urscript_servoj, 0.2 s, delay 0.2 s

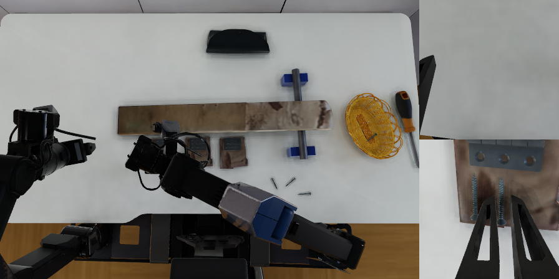R joints 66 140 -122 52 -3 65, 213 127 25, 20 28 -94, 4 -96 -28, 12. L joints -5 84 -66 57 5 -16, 221 328 121, 25 5 -97, 21 -98 0, 94. Camera 151 2 840, 14 1 -99, 3 -100 0
servoj([1.1523, 2.4465, -2.1360, 0.8992, -0.0489, 1.1335]) # right
rq_move(223) # right
servoj([-0.0812, 1.4644, -1.1541, 0.9931, 0.0836, -0.2804]) # left
rq_move(8) # left

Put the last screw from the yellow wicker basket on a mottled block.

servoj([1.1321, 2.3737, -2.2168, 1.0585, -0.0467, 1.1116]) # right
rq_move(212) # right
rq_move(7) # left
